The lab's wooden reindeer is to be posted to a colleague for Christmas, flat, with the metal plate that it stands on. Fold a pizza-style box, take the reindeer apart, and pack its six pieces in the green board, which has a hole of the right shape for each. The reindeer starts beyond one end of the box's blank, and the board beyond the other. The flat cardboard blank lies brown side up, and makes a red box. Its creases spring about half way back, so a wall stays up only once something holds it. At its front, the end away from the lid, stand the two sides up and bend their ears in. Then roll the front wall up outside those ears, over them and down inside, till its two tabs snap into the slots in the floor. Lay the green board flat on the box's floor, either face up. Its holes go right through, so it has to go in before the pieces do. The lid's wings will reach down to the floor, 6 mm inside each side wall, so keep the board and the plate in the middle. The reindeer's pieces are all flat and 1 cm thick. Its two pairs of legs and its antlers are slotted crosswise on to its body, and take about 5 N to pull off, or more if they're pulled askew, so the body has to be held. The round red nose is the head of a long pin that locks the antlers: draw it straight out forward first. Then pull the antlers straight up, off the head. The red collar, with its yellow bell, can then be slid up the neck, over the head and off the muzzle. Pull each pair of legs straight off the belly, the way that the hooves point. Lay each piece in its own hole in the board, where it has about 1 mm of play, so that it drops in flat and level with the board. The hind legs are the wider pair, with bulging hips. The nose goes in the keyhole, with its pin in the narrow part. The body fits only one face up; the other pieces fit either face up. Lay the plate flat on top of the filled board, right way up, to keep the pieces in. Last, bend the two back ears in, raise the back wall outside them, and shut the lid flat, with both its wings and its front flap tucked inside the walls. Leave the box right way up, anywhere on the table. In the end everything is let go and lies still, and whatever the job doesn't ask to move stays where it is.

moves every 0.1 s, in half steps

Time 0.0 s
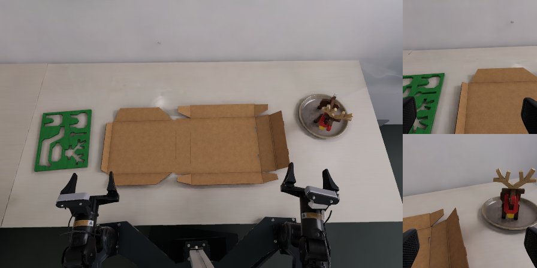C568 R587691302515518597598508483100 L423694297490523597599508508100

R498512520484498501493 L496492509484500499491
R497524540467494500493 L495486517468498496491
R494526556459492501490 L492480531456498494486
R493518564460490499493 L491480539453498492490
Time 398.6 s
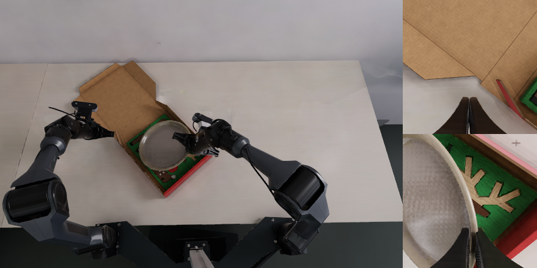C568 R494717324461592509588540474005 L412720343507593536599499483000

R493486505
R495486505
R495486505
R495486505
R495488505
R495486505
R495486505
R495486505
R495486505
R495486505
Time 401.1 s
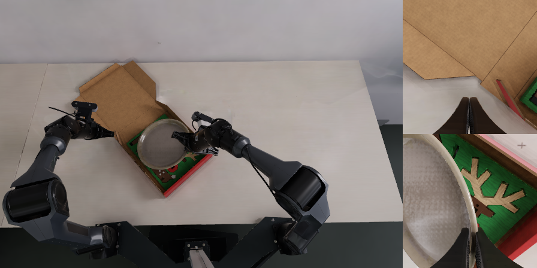C568 R493715325459591510587542475005 L412720343507593536599499483000

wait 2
R498516502
R497532504
R497546504
R498562500
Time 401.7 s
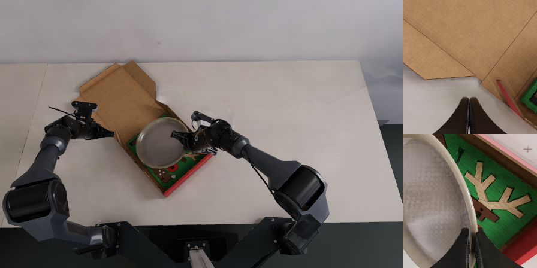C568 R492717326458590512586544476005 L412720343507593536599499483000

R502568498495502495496
R505564497495502495496
R505556495497500495507
R507552495
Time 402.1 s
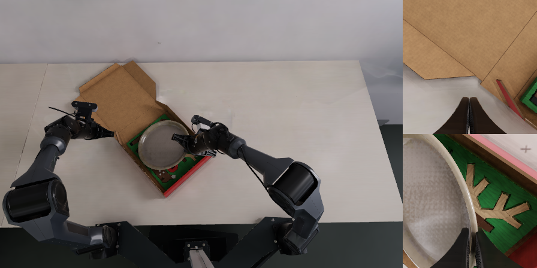C568 R492724326458590512586544475005 L412720343507593536599499483000

R507550495497500495514
R507550493
R510552492495500495496
R510552490495498495489
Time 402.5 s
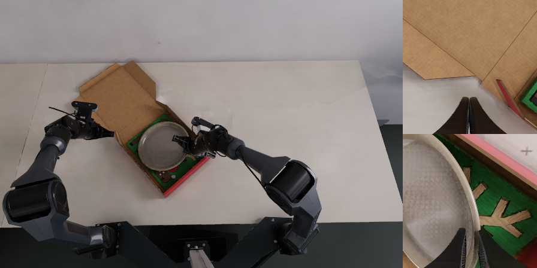C568 R491727327457590513586545475008 L412720343507593536599499483000

R510542490495498495500
R510540490495500495500
R512542490493500493500
R512542490493500493500
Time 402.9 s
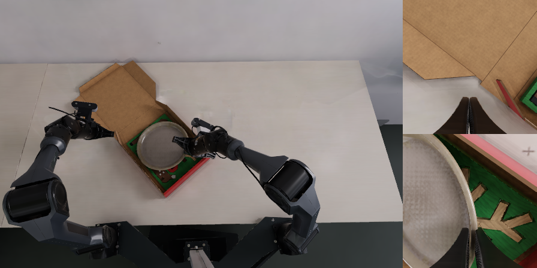C568 R491729327457589514586545476005 L412720343507593536599499483000

R512546488493500493500
R512548488493500495500
R512546488493500495500
R512540488493500493500
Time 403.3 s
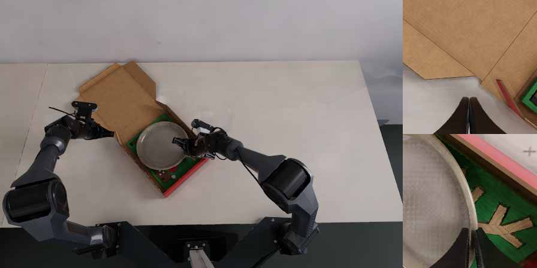C568 R491731327456589514586546476005 L412720343507593536599499483000

R513536486491500492500
R515534486491500492500
R515534486491500492500
R513534486491500492500
R513532486491500492500
R513532486491500492500
R513532486491500492500
R513532486491500492500
R513534486491500492500
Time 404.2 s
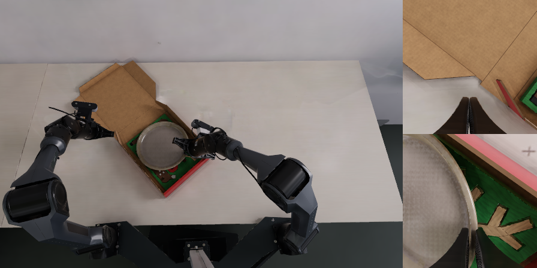C568 R491732327457589513586545476006 L412720343507593536599499483000

R513528486493500493500
R510520488495500495500
R510518488495500495500
R510518490495500495500
R510518490495500495500
R510516490495500495500
R510516490495500495500
R510516490495500495500
R510516490495500495500
R510516490495500495500
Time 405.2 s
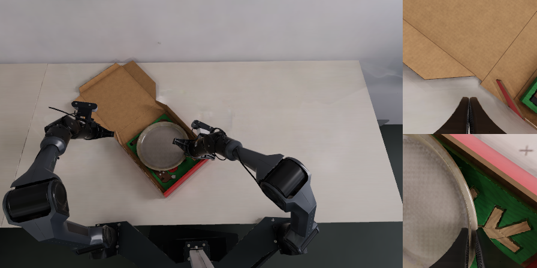C568 R491733327458590513586544476006 L412720343507593536599499483000

R510516490495500495500
R510514490494500497500
R508512491
R508512491
R506510491
R506510491
R506510491
R506510491
R506510491
R505510493
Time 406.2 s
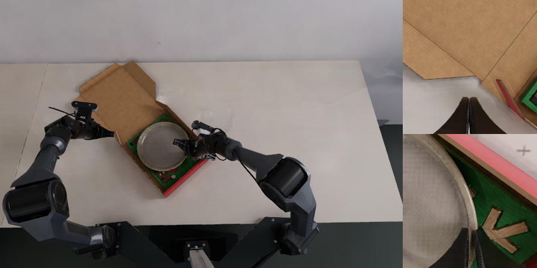C568 R492734327458590513587544476006 L412720343507593536599499483000

R505508493
R503508494
R503506494
R503506494
R503506494
R503506494
R503506494
R503506494
R503506494
R503506494
R503506496498500498506
R503504496498500498506
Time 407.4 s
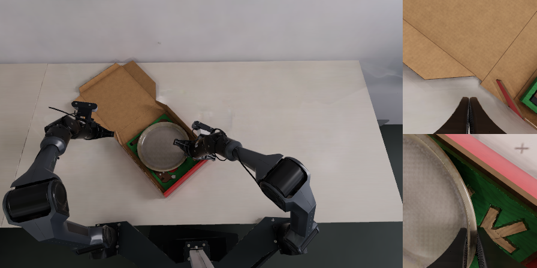C568 R492735326458590512587543475010 L412720343507593536599499483000

R503504496
hold
hold
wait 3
R507488497
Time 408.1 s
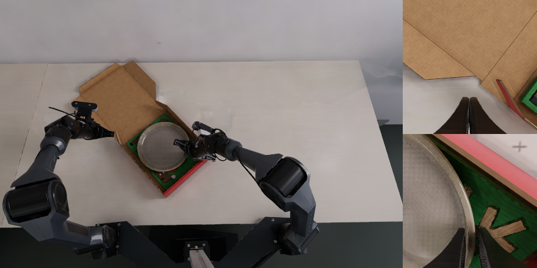C568 R492735326458590512586543474012 L412720343507593536599499483000

R513476496
R515462495
R517448497
R511420506
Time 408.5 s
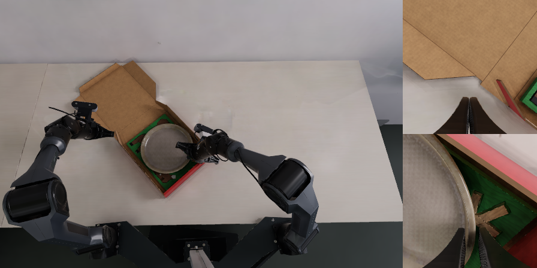C568 R496734322462592507588538473012 L412720343507593536599499483000

R505394517509500508500
R500378522511502508500
R495368528514502511500
R490394531516504513500
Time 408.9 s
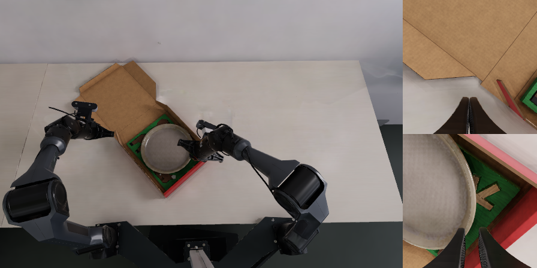C568 R498722320464593504589536473012 L412720343507593536599499483000

R488422530516504513500
R486446530514502511500
R485452530514502511500
R482450531514502513500
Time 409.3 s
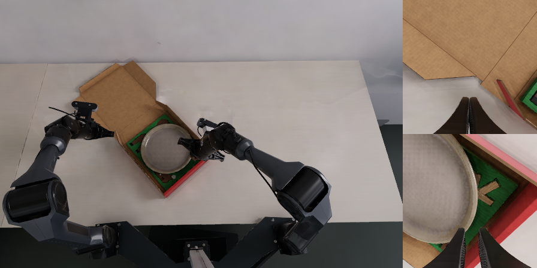C568 R499720320464593504590535473012 L412720343507593536599499483000

R482452531514504513500
R482452531516502513500
R482452531516502513500
R482452531516502513500
R482452531516502513500
R482452531516502513500
R482452531516502513500
R485458528514502511500
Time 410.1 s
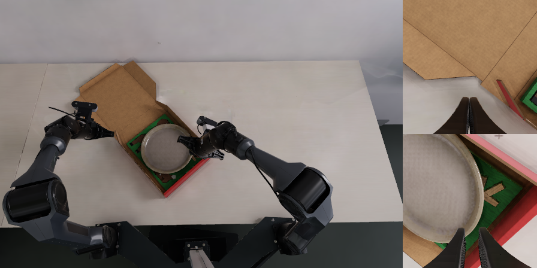C568 R498717322462592507588539474012 L412720343507593536599499483000

R488472520511502508500
R494486511505500505500
R497492508
R497494506
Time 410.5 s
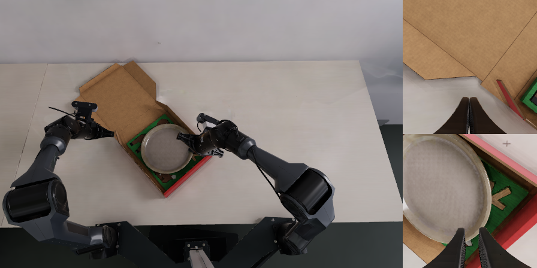C568 R497715323460591509588541474012 L412720343507593536599499483000

R497494506
R495494505
R495494505
R495494505
R497494504
R497496504
R497496504
R497496504
R497496504
R497496504
R497496504
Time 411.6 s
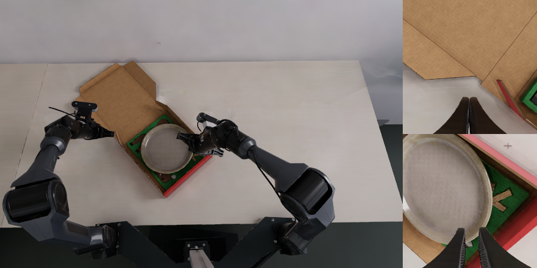C568 R497715324460591510588541475012 L412720343507593536599499483000

R498496502
R498496502
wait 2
R470508499
R441518498500502498500
R430526496
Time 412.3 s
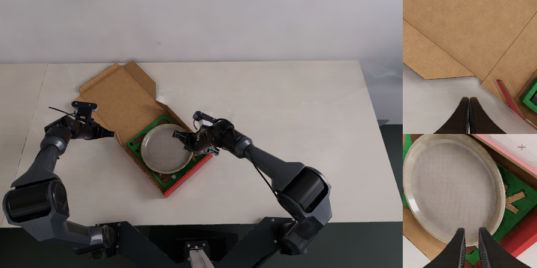C568 R492714325458590511586543475012 L412720343507593536599499483000

R423538488497500495495
R423542490497500493495
R428540491497500493500
R427542489497500493500
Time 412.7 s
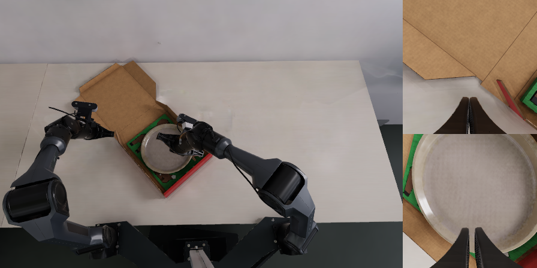C568 R479718325459590512587543474005 L412720343507593536599499483000

R425542487497500493500
R431542486495498493500
R434548482496498491495
R438552483496500491495
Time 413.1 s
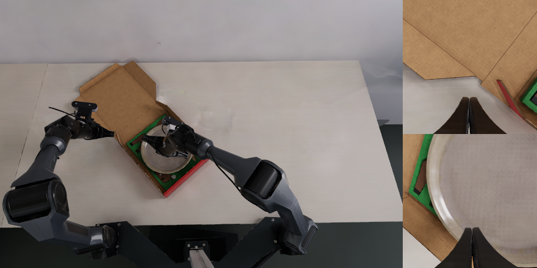C568 R466723325459590511587543475000 L412720343507593536599499483000

R453548481496500491500
R471554479496500491500
R485556479497500493500
R493548482497500493500
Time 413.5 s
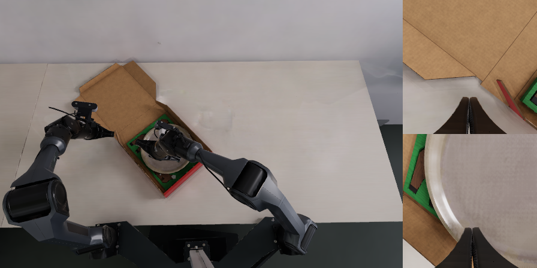C568 R461729323460591510587541474000 L412720343507593536599499483000

R491544484
R493542482
R493540484
R491532482
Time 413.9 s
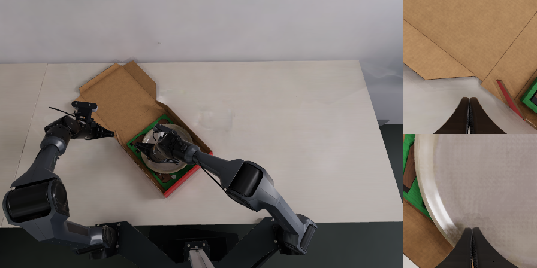C568 R459733322461591510587540473000 L412720343507593536599499483000

R491526482
R491520480
R489516480
R489516482
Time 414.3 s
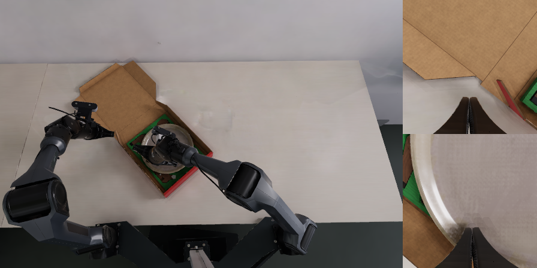C568 R458734320461592510588540473000 L412720343507593536599499483000

R487516481
R493516484
R496516487
R500516490
